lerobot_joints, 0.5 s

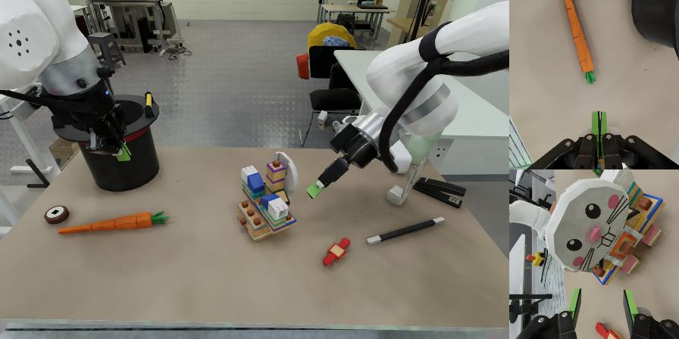R joints -7 4 19 -129 52 107 -71, 414 -135 118, -34 71 -62, 70 -24 -67, 49. L joints -7 -32 -9 -142 -8 122 -98, 412 271 223, 19 -10 -98, 98 1 19, 0. Camera -64 7 562, 78 -1 -62, -1 -100 1
{"right_j1.pos": -7.2, "right_j2.pos": 3.6, "right_j3.pos": 19.2, "right_j4.pos": -129.4, "right_j5.pos": 52.4, "right_j6.pos": 106.7, "right_j7.pos": -71.2, "right_grip.pos": 60, "left_j1.pos": -6.5, "left_j2.pos": -32.5, "left_j3.pos": -9.0, "left_j4.pos": -142.2, "left_j5.pos": -8.5, "left_j6.pos": 122.1, "left_j7.pos": -97.8, "left_grip.pos": 0}

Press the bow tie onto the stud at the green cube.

{"right_j1.pos": -5.8, "right_j2.pos": -2.7, "right_j3.pos": 20.3, "right_j4.pos": -134.1, "right_j5.pos": 49.2, "right_j6.pos": 112.2, "right_j7.pos": -55.9, "right_grip.pos": 60, "left_j1.pos": -6.6, "left_j2.pos": -32.5, "left_j3.pos": -8.9, "left_j4.pos": -142.2, "left_j5.pos": -8.5, "left_j6.pos": 122.1, "left_j7.pos": -97.8, "left_grip.pos": 0}
